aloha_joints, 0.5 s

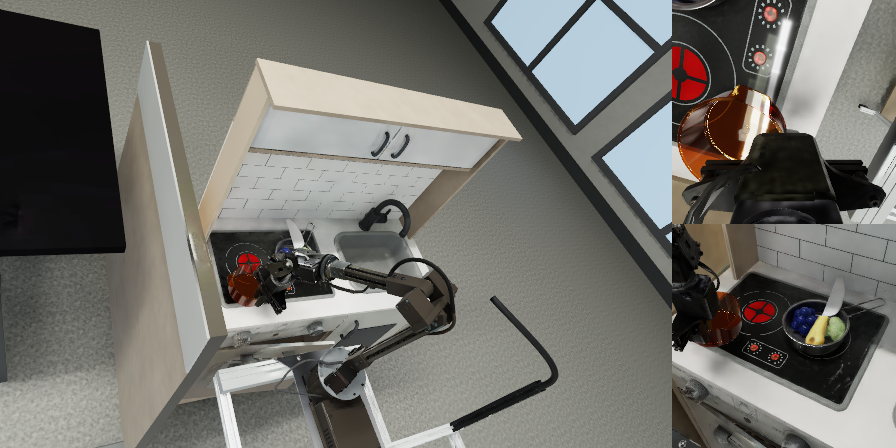R joints 27 -8 49 1 45 100, 193 96 44, 5 2 -100, -96 -26 -5, 4. Camera -184 506 843, 47 -57 -68, -35 -82 45
[0.466, -0.142, 0.857, 0.016, 0.784, 1.753, 0.07]

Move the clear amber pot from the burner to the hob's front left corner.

[0.476, -0.096, 0.888, 0.019, 0.721, 1.760, 0.00]
